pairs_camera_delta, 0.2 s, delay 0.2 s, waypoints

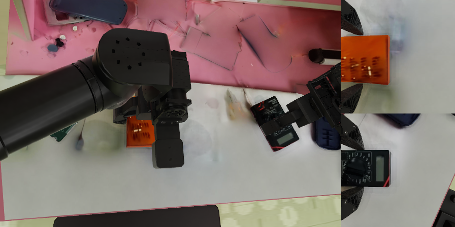R 255 27 822, -24 29 92, -86 37 -34, 70. L -56 21 755, -23 29 93, -97 0 -25, 92. Camera 719, 24 -29 -92

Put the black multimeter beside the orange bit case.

R: position x=+2 y=-2 z=-7 rotation rx=+0.0 ry=+0.0 rz=-0.1 grip=-16 | L: position x=+1 y=-2 z=-8 rotation rx=+0.2 ry=-0.3 rz=+0.1 grip=+1
